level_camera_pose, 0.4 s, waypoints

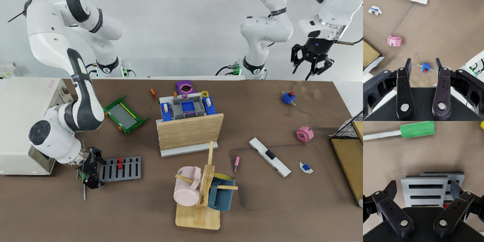R -291 864 355, 26 96 4, -11 -1 99, 88. L 455 568 627, 0 100 0, -74 0 67, 45. Camera 884, 2 81 58, 100 -2 0
R427716339526596504489499599088 L614642407500600500426500567045

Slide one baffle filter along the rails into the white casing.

R427716339525597504489499599088
